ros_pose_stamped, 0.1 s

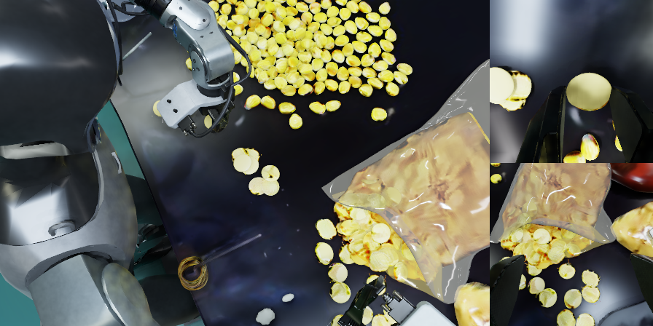R 312 -269 182, 74 32 -59, 40 -92 0, 82. L 199 118 40, -11 -7 -99, -16 98 -6, 32. Camera 134 -186 704, 12 30 -95, 92 -38 0
right_pose: {position: {x: 0.3116, y: -0.2688, z: 0.1821}, orientation: {x: -0.874, y: -0.181, z: -0.441, w: 0.093}}
right_gripper: {position: 0.0818}
left_pose: {position: {x: 0.1995, y: 0.1184, z: 0.0396}, orientation: {x: 0.081, y: -0.995, z: 0.033, w: 0.056}}
left_gripper: {position: 0.0318}

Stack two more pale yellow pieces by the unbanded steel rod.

right_pose: {position: {x: 0.3116, y: -0.2688, z: 0.1822}, orientation: {x: -0.874, y: -0.182, z: -0.441, w: 0.093}}
left_pose: {position: {x: 0.1496, y: 0.1605, z: 0.0369}, orientation: {x: 0.063, y: -0.998, z: 0.016, w: 0.025}}
left_gripper: {position: 0.0257}
